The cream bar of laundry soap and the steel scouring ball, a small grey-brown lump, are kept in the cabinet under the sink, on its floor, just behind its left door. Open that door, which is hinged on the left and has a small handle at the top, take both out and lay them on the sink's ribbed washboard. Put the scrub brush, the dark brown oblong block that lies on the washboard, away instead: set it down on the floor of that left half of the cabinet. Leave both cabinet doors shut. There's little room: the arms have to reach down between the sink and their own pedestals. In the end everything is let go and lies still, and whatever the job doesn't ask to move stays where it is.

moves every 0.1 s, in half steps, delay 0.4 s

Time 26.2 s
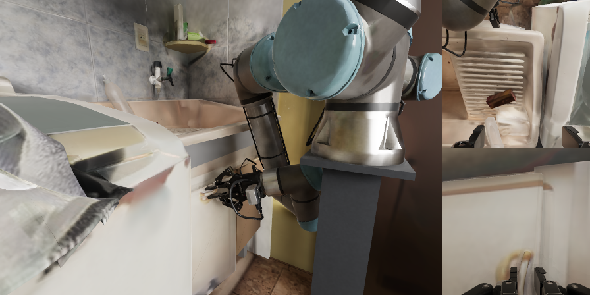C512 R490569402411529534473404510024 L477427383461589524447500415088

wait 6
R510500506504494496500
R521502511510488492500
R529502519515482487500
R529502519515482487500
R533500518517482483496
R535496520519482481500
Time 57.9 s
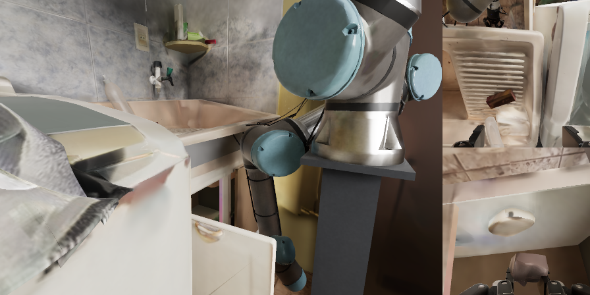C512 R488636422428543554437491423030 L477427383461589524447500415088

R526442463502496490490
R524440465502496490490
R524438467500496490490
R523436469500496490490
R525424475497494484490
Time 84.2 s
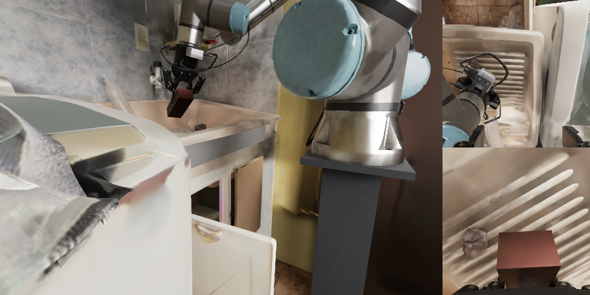C512 R467501426476596517411486456045 L477427383461589524447500415088

R533492482496488504490
R533494482498488504490
R533494480498490504490
R535494478500488504490
R539494476500488506490
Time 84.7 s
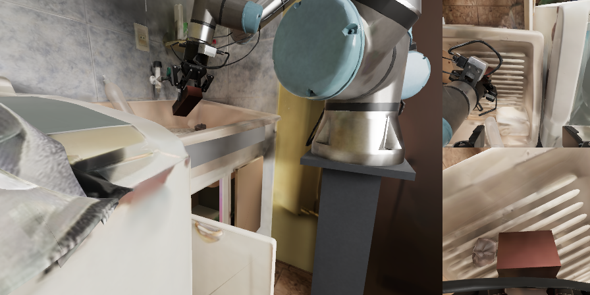C512 R473500422473595513415483450045 L477427383461589524447500415088

R541494474500488506490
R541492472500488506490
R541492472500488506490
R541492472500488506490
R533494478500490504490
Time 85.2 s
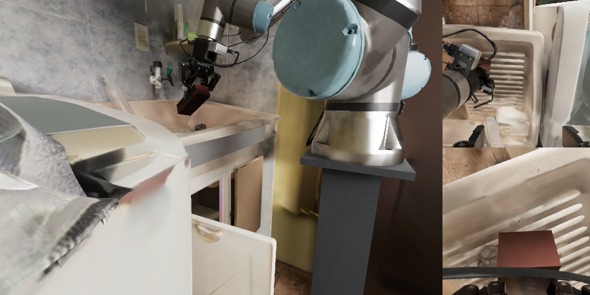C512 R478499420470595511419480445045 L477427383461589524447500415088

R533494478500490504490
R533496476500490504490
R535496474500490504490
R537496472500488504490
R539494470500488504490
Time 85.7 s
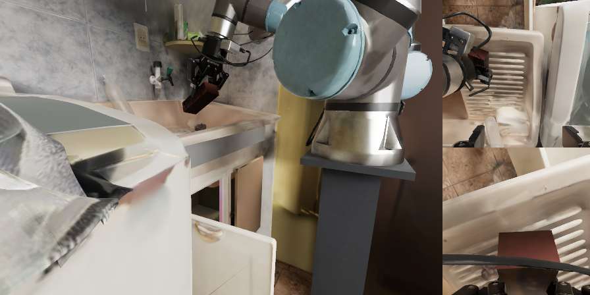C512 R484497416466594509423478441045 L477427383461589524447500415088

R541494470500488504490
R541494470502488504490
R541494470502488504490
R531496477502490504490
R531496477502490504490
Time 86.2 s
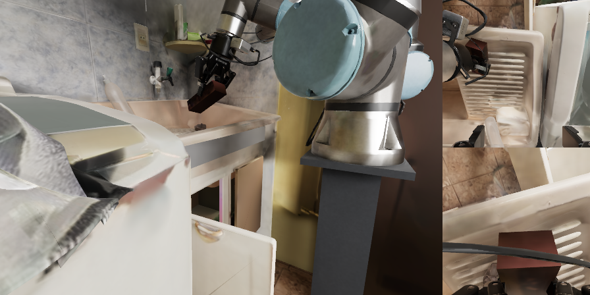C512 R489497412464593508426476436045 L477427383461589524447500415088

R533498476502490504490
R535498474502490504490
R539498472502490504490
R539498470502490504490
R541498470502490504490
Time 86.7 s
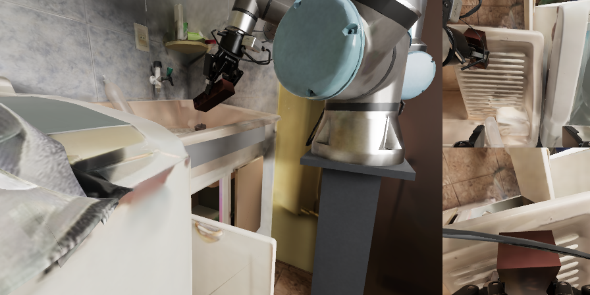C512 R495496408461592506431476432045 L477427383461589524447500415088

R541498470502490504490
R541498470502488504490
R531498477500490502490
R531502477500490502490
R533504476500490502490
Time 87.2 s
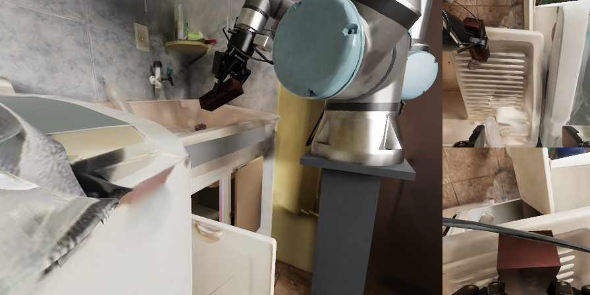C512 R500495404459591505435475428045 L477427383461589524447500415088

R535508474502490502490
R539508472502490502490
R539510472502490502490
R539510472502488502490
R541510472502488502490
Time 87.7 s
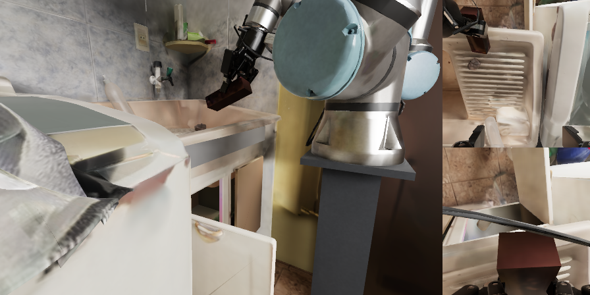C512 R506495400458590503439474425045 L477427383461589524447500415088

R541510472502488502490
R531508479500490502490
R529514479500490500490
R527518479500490500490
R529524479500490500490
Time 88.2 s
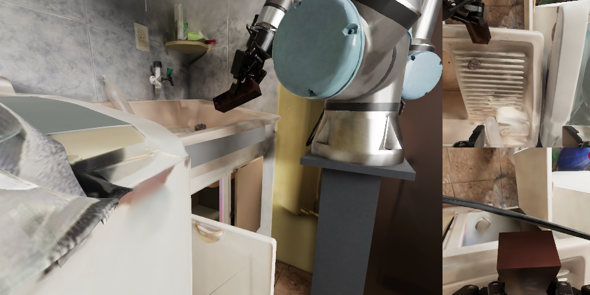C512 R511496396456590502444474421045 L477427383461589524447500415088

R531528477500490500490
R531530477500490500490
R531532477500488500490
R531534477500488498490
R531534477500488498490
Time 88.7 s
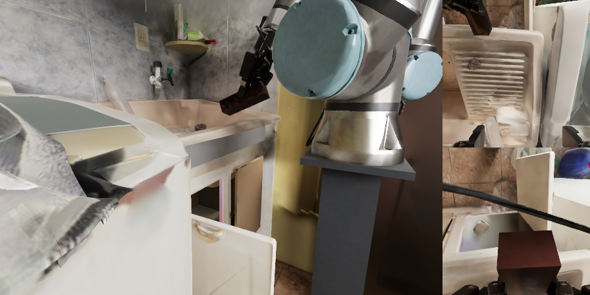C512 R516499393456590500448474418045 L477427383461589524447500415088

R527538481500488498490
R521542483500490498490
R515546485500490498490
R511548487500492498490
R510550490500492496490
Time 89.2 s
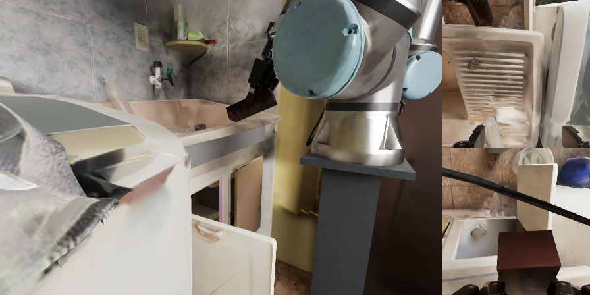C512 R521504389456590497453474415045 L477427383461589524447500415088

R510550490500492496490
R510550492500492496490
R510550492500492496490
R508540492500494498490
R504540494
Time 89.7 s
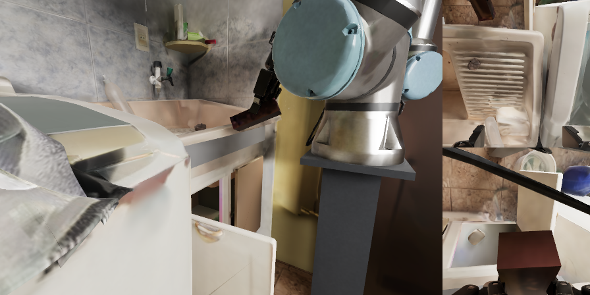C512 R523510387457590495457475413045 L477427383461589524447500415088

R500542496500496498490
R498544498
R496548498
R494550500500496498490
R494550500
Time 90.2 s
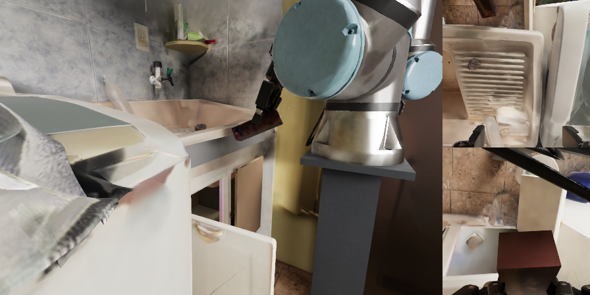C512 R524516386458591493459475412045 L477427383461589524447500415088

R494552500502496498490
R494552500
R496542500
R494540502502496498490
R492540502
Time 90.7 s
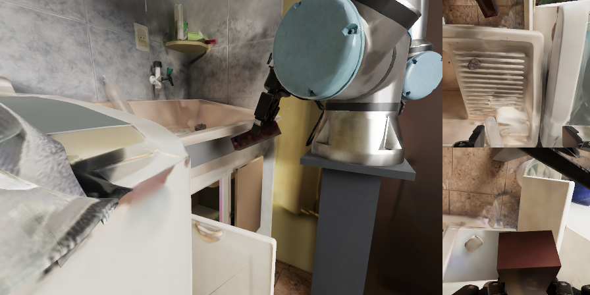C512 R523523386459591493461475411045 L477427383461589524447500415088

R490544504
R486546505
R484548505
R484548505502498500490
R484548505
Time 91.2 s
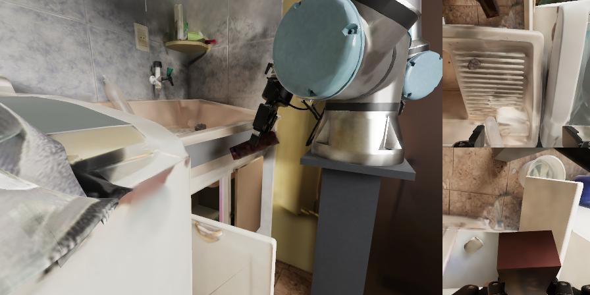C512 R522529386460591493462476411045 L477427383461589524447500415088

R484548507
R488540505
R486538507502498502490
R486540507
R482542507
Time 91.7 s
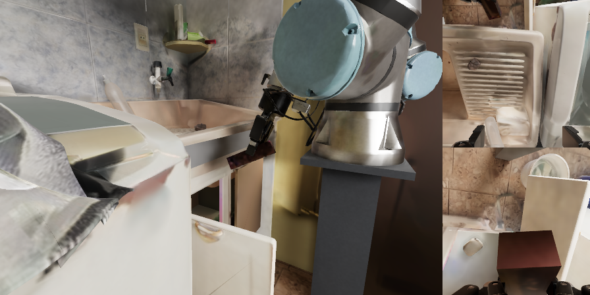C512 R520536387460591493463477410045 L477427383461589524447500415088

R482544507
R480546507502498502490
R480546507
R480548507502498504490
R480548509
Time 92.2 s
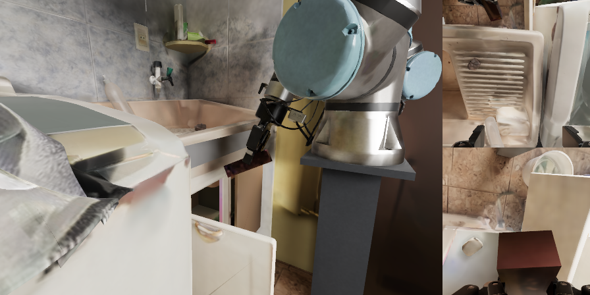C512 R518542388460591493464477410045 L477427383461589524447500415088

R484538507
R484538507502500504490
R484538507
R482542507502500504490
R482546507504500506490
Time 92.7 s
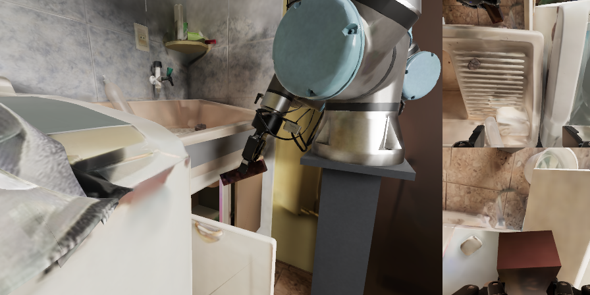C512 R515549389458591494465477409045 L477427383461589524447500415088

R482548507504500506490
R482548509504500506490
R482548507502500506490
R482548507502500506490
R484538507
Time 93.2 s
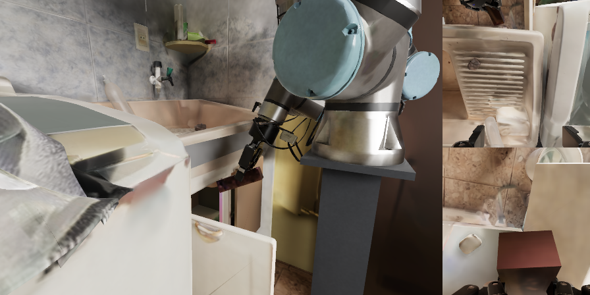C512 R513555390456590495466478409045 L477427383461589524447500415088

R484538507502500504490
R484540507504500506490
R484542507504500506490
R482546507504500508490
R484548507504500508490
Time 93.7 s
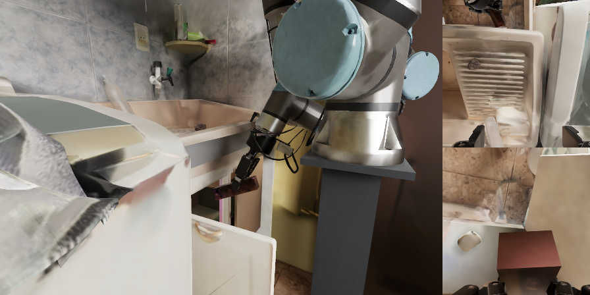C512 R510561391454588496466478408045 L477427383461589524447500415088

R482548507504500508490
R482548507504500508490
R482548507504500508490
R486538507504500506490
R488540505504502506490
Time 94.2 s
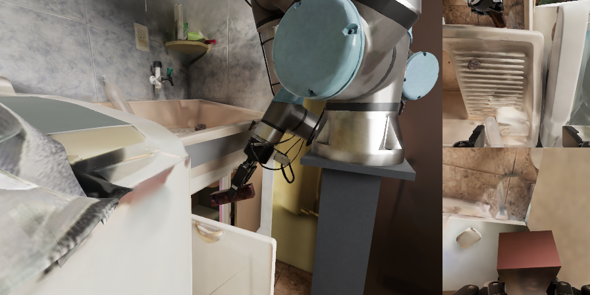C512 R508567392450587497467478408045 L477427383461589524447500415088

R488540505504502508490
R486544505504502508490
R486546503504502510490
R486548503504502510490
R486550503505502512490
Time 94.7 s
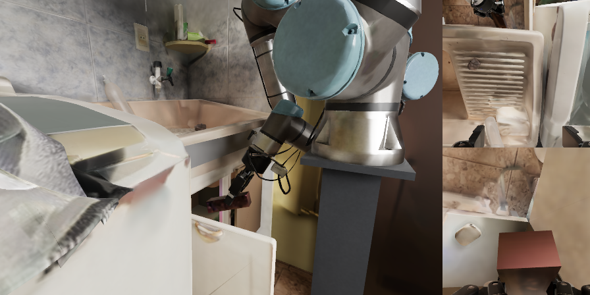C512 R505573393447585499468479408045 L477427383461589524447500415088

R486550505507502512490
R484550505507502512490
R488540503504502508490
R488540503504502510490
R490542500506502510490
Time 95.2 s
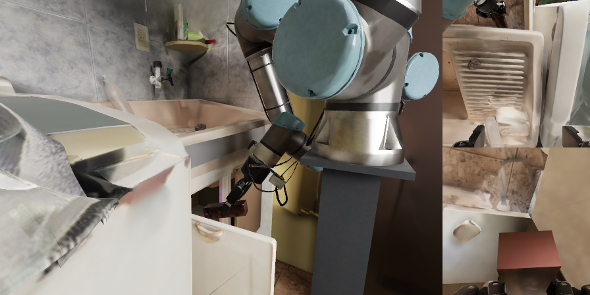C512 R503580393443582502468480407045 L477427383461589524447500415088

R490544500507502512490
R490548500507504512490
R490548500507504514490
R488550501507504514490
R488550501509504514490
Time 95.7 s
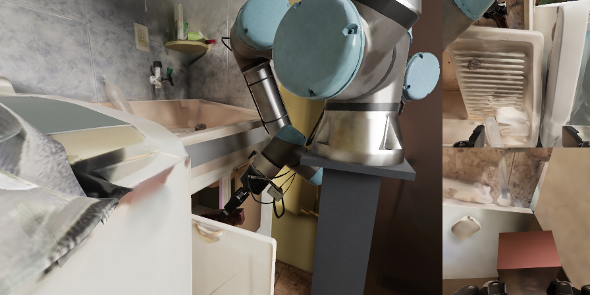C512 R501586394438578505468481407045 L477427383461589524447500415088

R490548500509504514490
R490548500509504514490
R490548500509506514490
R490550500509506516490
R490550500509506516490
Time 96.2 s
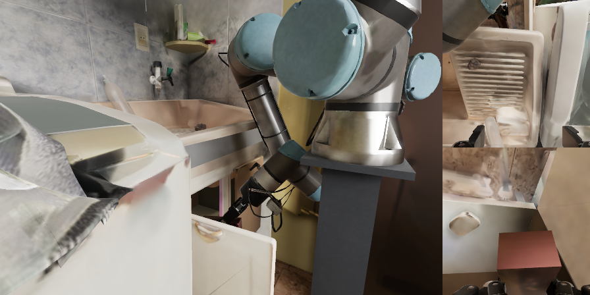C512 R499593394433574509468482407045 L477427383461589524447500415088

R492550498509506516490
R492550498509506516490
R492546498509506516490
R492546500509506516490
R490546502507508516490
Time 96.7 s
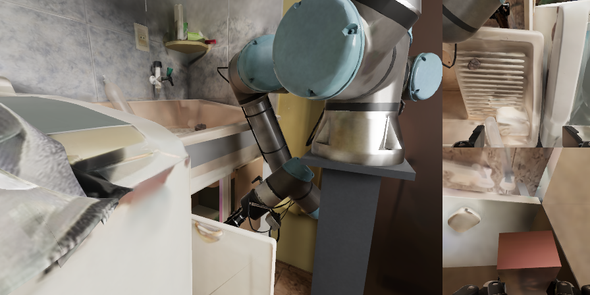C512 R497600394428568514467484407045 L477427383461589524447500415088

R488548505507508514490
R488548505507508514490
R486550505507508514490
R488544505507508514490
R486542509507508512490
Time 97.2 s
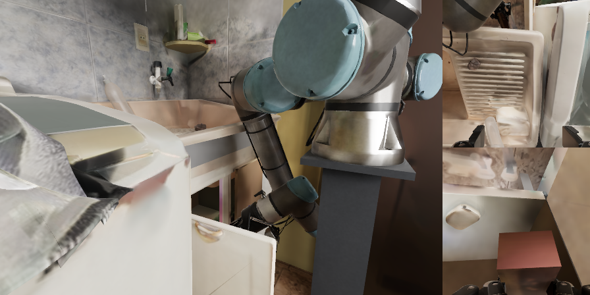C512 R495606394423561519465485408045 L477427383461589524447500415088

R484542511504506510490
R483542515504506508490
R481542517502506506490
R485534515502504504490
R485534517502504504490
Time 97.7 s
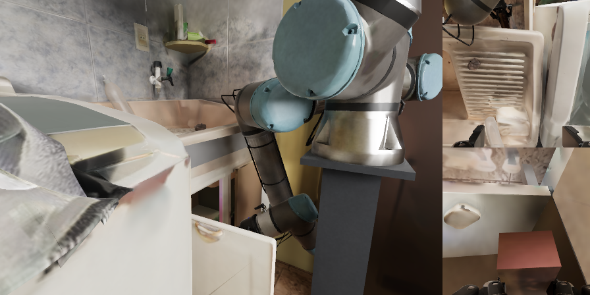C512 R493613395420555524462485409045 L477427383461589524447500415088

R483534519502504506490
R483538521502504506490
R481540523502504506490
R487532519500504504490
R485530519
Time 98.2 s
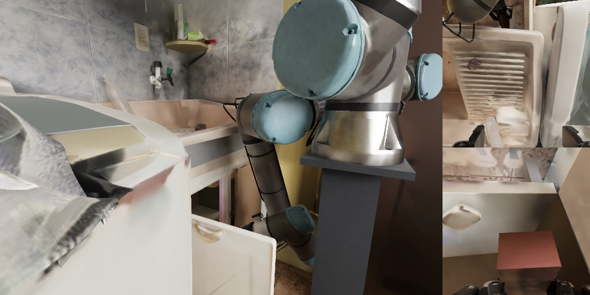C512 R490618397419552527461485409045 L477427383461589524447500415088

R483532521500504504490
R481534521
R479538523500502504490
R479540523500502504490
R479540523500502504490
